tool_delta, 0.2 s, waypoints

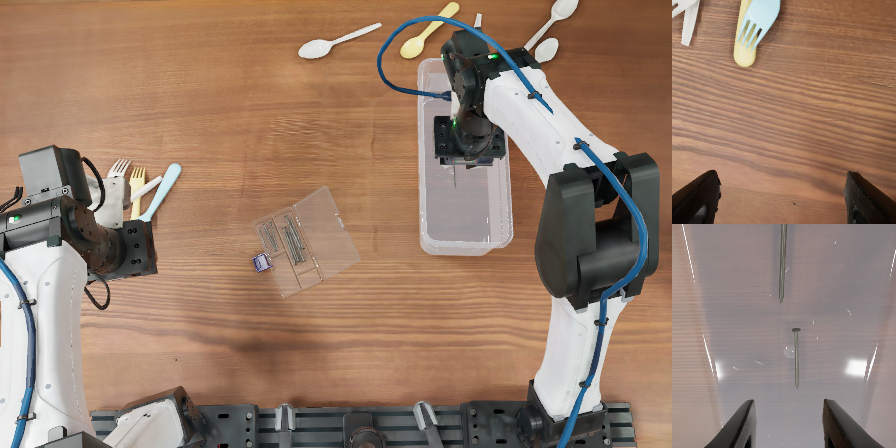R 191 840 371, 0 100 -1, 100 0 -2, 32. L -288 755 190, -3 99 15, 99 0 17, 60. Camera 901, -1 95 30, 100 1 0

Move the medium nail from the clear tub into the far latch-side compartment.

R499500501501500501499 L500500500500500500501
